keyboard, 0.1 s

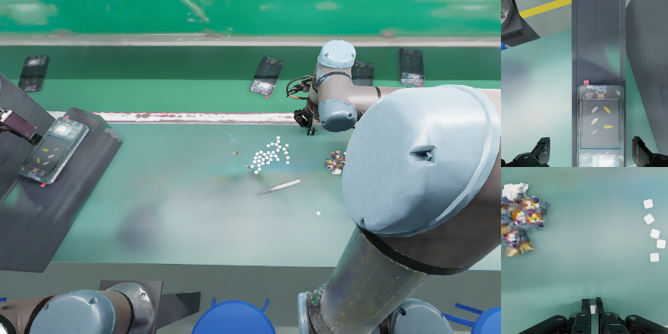R 186 740 464, 0 100 0, -99 0 14, 8. L -503 490 300, 0 100 0, -94 0 33, 88. Camera 754, -1 91 41, 100 1 0

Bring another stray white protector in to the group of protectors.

R> a4 r3 s2 x8
